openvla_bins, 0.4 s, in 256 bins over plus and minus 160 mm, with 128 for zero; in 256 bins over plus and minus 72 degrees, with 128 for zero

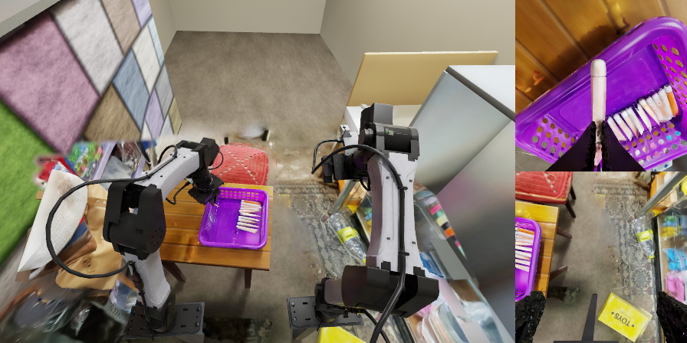R 231 9 653, -3 25 97, 100 -2 4, 94. L -158 105 825, 9 64 76, 64 -62 45, 7. Camera 810, 1 -64 -76

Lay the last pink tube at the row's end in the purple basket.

128 128 128 128 128 128 255 159 149 121 128 117 125 7
